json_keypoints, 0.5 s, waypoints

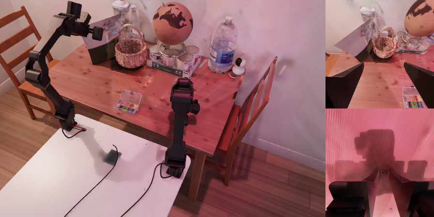R 296 -210 13, 0 1 -100, -95 -33 0, 20. L 356 326 355, 78 4 -63, 7 -100 2, 86. Camera -538 -499 1019, 62 30 -72, 43 -90 0
{"right": {"points": [295.9, -210.3, 133.2, 314.6, -203.2, 13.2, 277.0, -216.1, 13.1]}, "left": {"points": [262.3, 320.9, 429.9, 359.4, 273.2, 355.7, 351.9, 379.0, 353.7]}}

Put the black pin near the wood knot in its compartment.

{"right": {"points": [295.4, -210.5, 136.9, 305.4, -206.4, 16.9, 286.5, -212.9, 16.8]}, "left": {"points": [262.1, 320.8, 429.9, 359.1, 273.0, 355.7, 351.7, 378.7, 353.6]}}
